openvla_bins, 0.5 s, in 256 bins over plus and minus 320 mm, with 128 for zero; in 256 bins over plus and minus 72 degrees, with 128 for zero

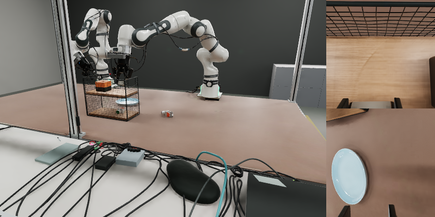R -554 -252 1755, 60 80 -3, -69 54 48, 45. L -267 -166 1401, -12 99 6, -93 -14 35, 52. Camera 468, 0 -96 -29

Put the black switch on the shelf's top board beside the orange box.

128 128 128 128 128 128 128 125 138 124 128 128 128 36
